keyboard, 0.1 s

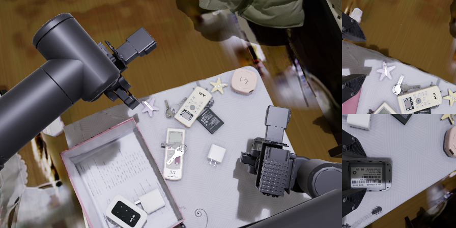R 239 855 142, 14 96 24, 97 -9 -21, 56. L -116 787 303, 12 98 15, 64 3 -77, 61. Camera 905, 0 95 30, 100 0 0

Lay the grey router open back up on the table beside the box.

R> f1 s1 e2 x18 L> d8 f2 s2 l1 z3
